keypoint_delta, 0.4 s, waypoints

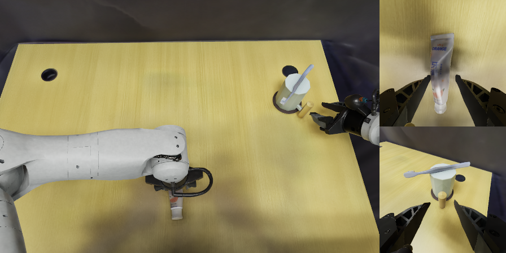R 396 723 413, -41 64 65, 85 0 53, 59. L -40 789 190, 1 100 -5, 100 -1 10, 59. Camera 818, 0 90 44, 100 0 0

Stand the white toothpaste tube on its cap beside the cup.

R500500500496500498504500503 L501511496496500496505500497
